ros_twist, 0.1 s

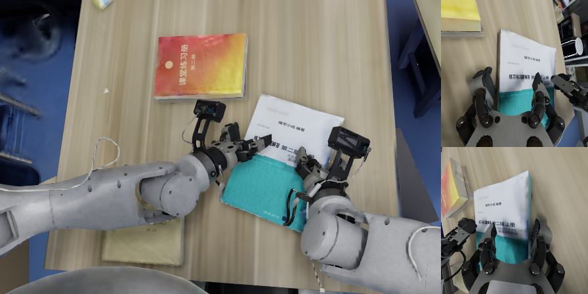R 338 -197 36, 71 12 -69, -31 -83 -47, 76. L 388 -61 41, 57 -55 -61, -28 -83 48, 78. Camera 174 -192 851, 22 24 -94, 3 -97 -24

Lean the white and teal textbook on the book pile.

right_twist: {linear: {x: -0.011, y: 0.008, z: 0.101}, angular: {x: 0.04, y: 0.00, z: 0.00}}
right_gripper: {position: 0.075}
left_twist: {linear: {x: -0.003, y: 0.000, z: 0.102}, angular: {x: 0.10, y: -0.04, z: -0.08}}
left_gripper: {position: 0.077}
